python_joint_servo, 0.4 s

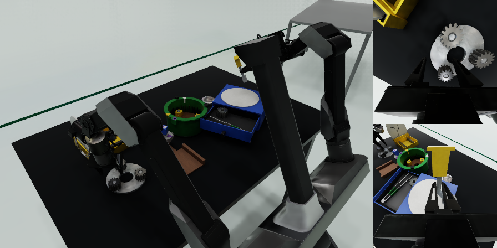R joints -20 78 -59 -11 60 -26, 418 -294 213, 64 65 -42, 71 -70 0, 10. L joints 11 108 -95 43 -16 51, 424 374 38, 16 -14 -98, -66 -75 0, 60. Camera -218 593 694, 61 -53 -59, -66 -75 0
right.servo_j([-0.356, 1.363, -1.030, -0.199, 1.048, -0.454])
right.gripper.move(0.010)
left.servo_j([0.195, 1.888, -1.654, 0.747, -0.277, 0.885])
left.gripper.move(0.060)

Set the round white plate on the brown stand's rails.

right.gripper.move(0.000)
left.servo_j([0.190, 1.902, -1.612, 0.690, -0.274, 0.881])
